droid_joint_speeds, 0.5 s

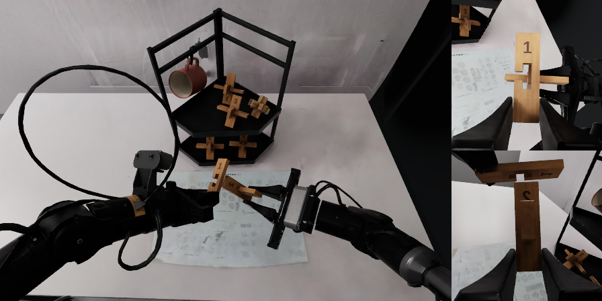R joints 20 73 -27 -68 -54 33, 236 -45 219, 40 90 -19, 90 -35 26, 24. L joints -42 58 -48 -28 31 -18, 206 44 281, 47 -69 -55, -39 -72 57, 24. Camera 10 2 715, 57 2 -82, 2 -100 -1

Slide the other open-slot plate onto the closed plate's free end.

[-0.01, 0.01, -0.01, -0.01, -0.01, 0.00, 0.88, 0.02, 0.00, -0.01, -0.01, 0.02, 0.02, 0.88]
